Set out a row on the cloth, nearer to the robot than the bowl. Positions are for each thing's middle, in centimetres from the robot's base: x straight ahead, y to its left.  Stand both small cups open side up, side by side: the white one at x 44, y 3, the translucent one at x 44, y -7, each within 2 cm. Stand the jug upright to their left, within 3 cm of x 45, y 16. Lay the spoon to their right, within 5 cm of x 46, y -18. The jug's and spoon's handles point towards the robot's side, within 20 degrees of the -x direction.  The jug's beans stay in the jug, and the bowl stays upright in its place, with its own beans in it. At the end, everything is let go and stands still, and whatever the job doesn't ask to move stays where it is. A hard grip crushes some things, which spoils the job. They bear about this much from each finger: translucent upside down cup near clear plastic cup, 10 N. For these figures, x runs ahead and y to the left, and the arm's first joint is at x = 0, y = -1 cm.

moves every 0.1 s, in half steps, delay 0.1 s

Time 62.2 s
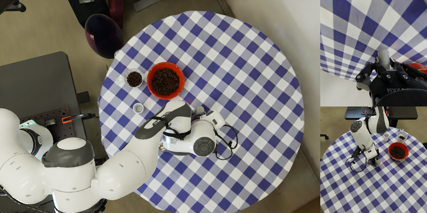C586 R545821261509595531401504517040e448692216

R499488455438498504500
R499488457438498504500
R501486457438496504500
R504484460440496502500
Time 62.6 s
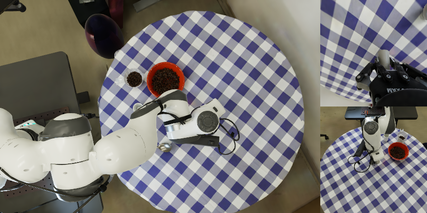C586 R543822257504600502401504512040e448689230

R506482460440498502500
R508484461441498500500
R510488461441498500500
R514494464441496500500
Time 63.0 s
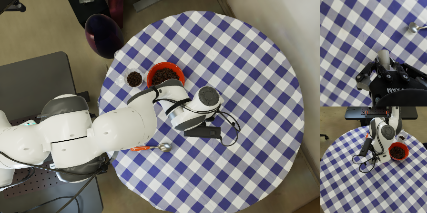C586 R541820252500596471400502507040e448690243

R515496466441496500500
R519498469441496498500
R521496470441494498500
R523496470441494498500
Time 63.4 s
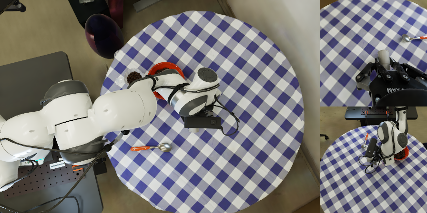C586 R539821248498586449400500504040e448695252

R523494470441494498500
R524502474448494495500
R526510481454496495500
R527514487469496494500
